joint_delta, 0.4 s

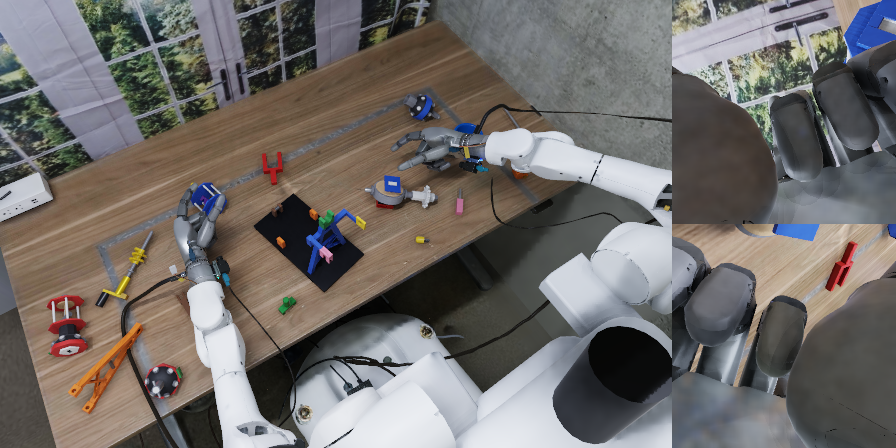R joints -76 -70 0 -115 44 -17 5, 504 -238 128, 11 83 -54, -75 43 51, 95, tips -73 -101 236, -75 -216 234, -24 -130 145, -1 -129 144, 15 -132 138. L joints 48 31 22 -73 -39 -17 -2, 649 193 151, 38 -91 16, 84 27 -47, 94, tips -70 115 220, -75 229 218, -26 152 124, -7 162 127, 13 158 114. Camera -15 290 1093, 42 -27 -87, -54 -84 0

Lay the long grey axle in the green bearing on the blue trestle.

R401478617482471441579500
